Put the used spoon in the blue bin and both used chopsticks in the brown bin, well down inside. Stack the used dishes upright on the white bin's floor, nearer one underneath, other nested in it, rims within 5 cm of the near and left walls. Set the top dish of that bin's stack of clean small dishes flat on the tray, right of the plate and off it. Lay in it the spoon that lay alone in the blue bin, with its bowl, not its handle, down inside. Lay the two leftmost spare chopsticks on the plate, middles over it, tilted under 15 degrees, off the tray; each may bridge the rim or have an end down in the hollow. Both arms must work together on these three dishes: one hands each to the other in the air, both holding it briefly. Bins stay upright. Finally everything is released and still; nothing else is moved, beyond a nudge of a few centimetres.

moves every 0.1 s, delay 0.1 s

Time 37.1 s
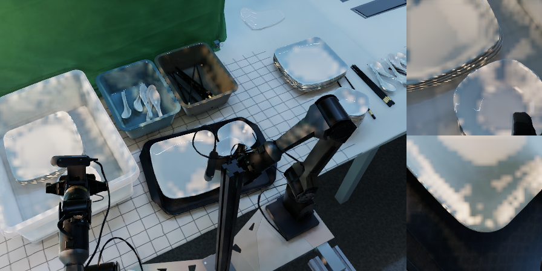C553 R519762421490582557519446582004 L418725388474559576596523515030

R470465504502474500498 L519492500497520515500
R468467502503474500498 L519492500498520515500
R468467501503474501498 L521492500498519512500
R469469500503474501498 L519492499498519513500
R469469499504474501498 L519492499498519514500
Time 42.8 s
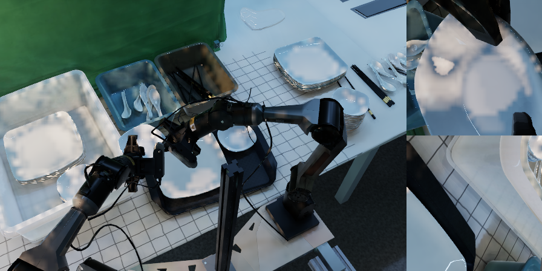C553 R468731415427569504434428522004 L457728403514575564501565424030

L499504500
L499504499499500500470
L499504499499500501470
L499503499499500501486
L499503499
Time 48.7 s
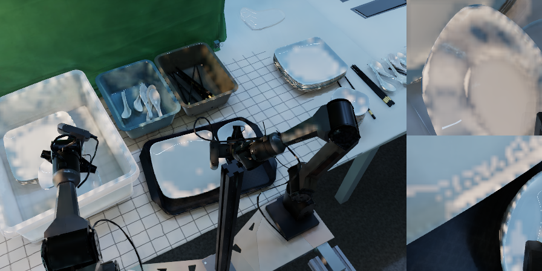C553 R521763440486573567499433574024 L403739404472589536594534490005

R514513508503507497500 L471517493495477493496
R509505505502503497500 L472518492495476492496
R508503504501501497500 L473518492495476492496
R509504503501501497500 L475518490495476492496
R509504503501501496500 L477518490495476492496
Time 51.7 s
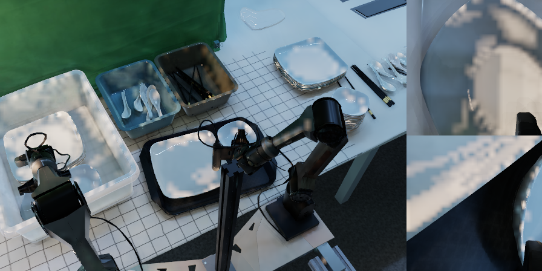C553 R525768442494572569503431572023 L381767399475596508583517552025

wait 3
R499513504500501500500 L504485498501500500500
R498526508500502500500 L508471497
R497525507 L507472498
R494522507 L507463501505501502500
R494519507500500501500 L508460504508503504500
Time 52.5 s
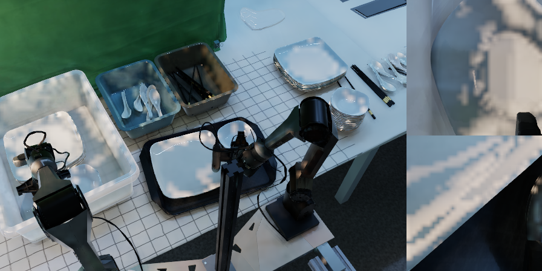C553 R526774444496571570503430571023 L382762396475597506583518553025

R496518508 L509457505510503504500
R497513504 L509461506509503504500
R498508501 L508467506508503503500
R498505499 L507472506508503502500
R499504499 L506476506507502502500
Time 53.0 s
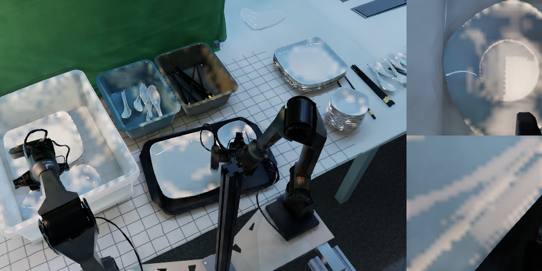C553 R525778447496570571504429570023 L384750396470594514583518553025

R499504499 L506478506506502502500
R499504499 L506480506506502502500
R499503499 L505481505506502502500
R499502499 L505482505506502502500
L505482505505502501500
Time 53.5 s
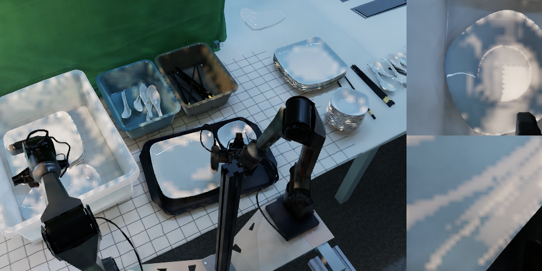C553 R524779447496571570504430571023 L385745396468593518583518553025

L504484505505502501500
R500500500500501500478 L504486505504502501500
R500500500500501500478 L504488506504502501500
R500500500500500500492 L504490506504502500500
R499502498 L503490505504502500500
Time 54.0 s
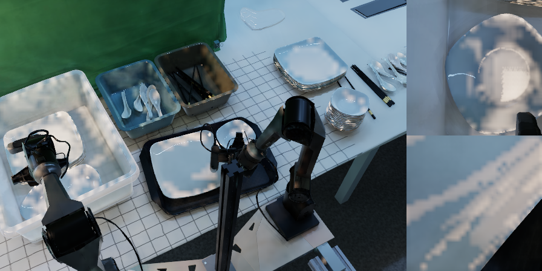C553 R525778447497570571504429570004 L385743396467592520583518553025

R499502498 L503490505504502500500
R499502498 L503490505503501501500
R499502498 L502492504
R499502498 L501496503
R499502498 L501498501
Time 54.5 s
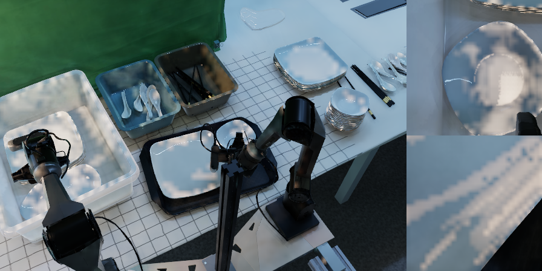C553 R525778447497570571505429570004 L386740397467592523583517553025

hold
hold
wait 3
L506511500498497493528
L512521500496494487528
L517530499493492482514
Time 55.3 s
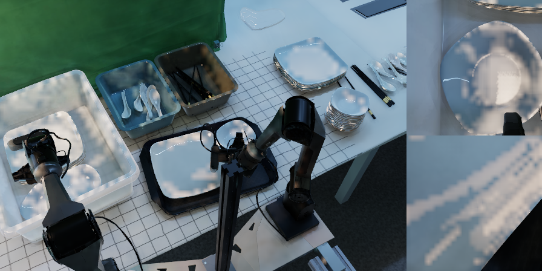C553 R525778447497570571505429570004 L387741397469593522583515553046

L518536499492491479500
L517534498492491480500
L514530498493491483500
L512525498494492486500
L507517499496495490500
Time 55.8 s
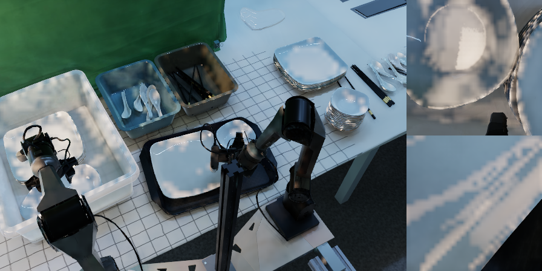C553 R525778447497570571505429570004 L394752397491599511579500561053

L505515499496496492500
L504514498497496492500
L505514498497496492500
L505513498497496493500
L505513498496497493500
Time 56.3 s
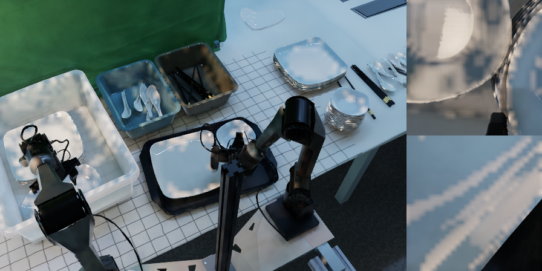C553 R525778447497570571505429570004 L397756398500600508576495565053

L504513497496497493500
L504513497496496493500
L503510497497497495500
L501507498498498497500
L500506498499498498500
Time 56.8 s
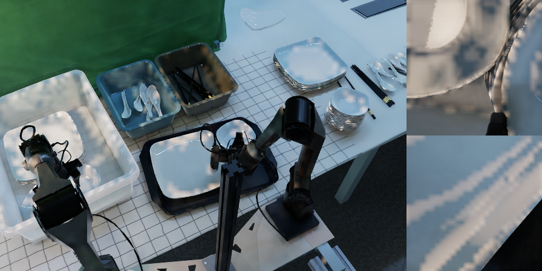C553 R525778447497570571505429570004 L398759398506600505574492567053

L500505498498499498500
L500505498498499498500
L500505498
L500504498
L500502499
hold
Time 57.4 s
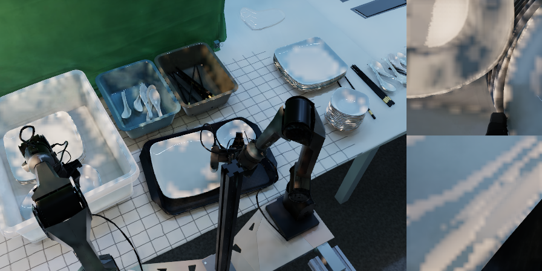C553 R525778447497570571505429570004 L398760397507600504573492568053

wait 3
L499506497
L499511495
L499515495
L500517498
L499518500
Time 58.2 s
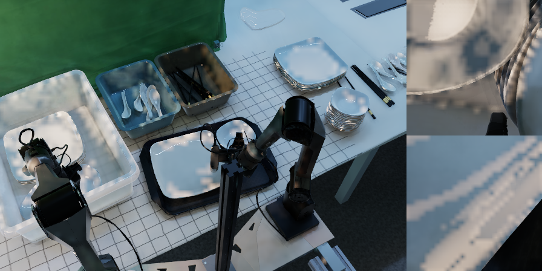C553 R525778447497570571505429570004 L398763396508600503572492569053

L499518500
L500518500
L500518500
L500513501
L500507501
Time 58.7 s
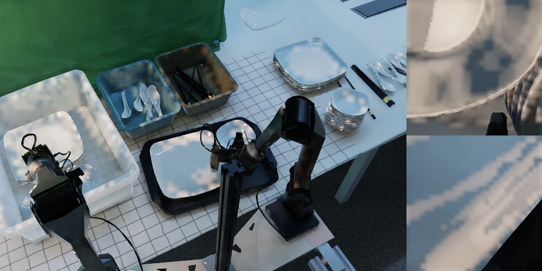C553 R525778447497570571505429570004 L398769395508600503572492569053

L502503502
L505502503
L506502503
L508502504
L509502505
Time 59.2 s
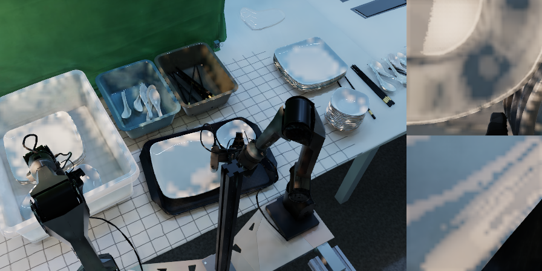C553 R525778447497570571505429570004 L399770396508600503572492569053

L509502505
L510502506
L510502506
L511502506
L511502507
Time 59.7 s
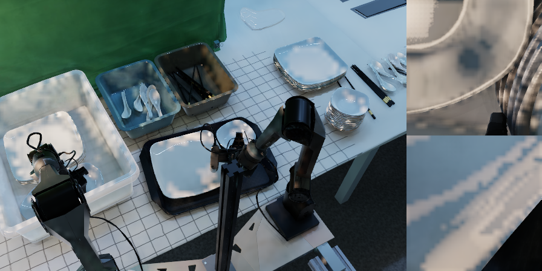C553 R525778447497570571505429570004 L401770397508600503571492570053

L508502505
L506502504
L502493502
L500485501502502501500
L500473501504501502500
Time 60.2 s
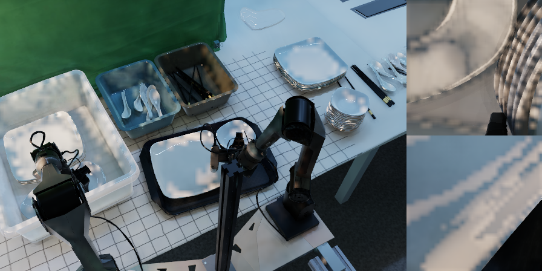C553 R525778447497570571505429570004 L403770398508600502571492570053

L499463502507501504500
L499457502510502507476
L500456500512503509476
L502457500514505512489
L503458499515507514500
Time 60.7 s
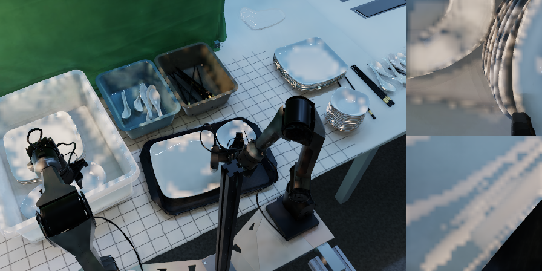C553 R525778447497570571505429570004 L403757398503599512572489568030

L505462497514510516500
L504465496513511517500
L504466497513512518500
L504466498513513518500
L504465498513513518500
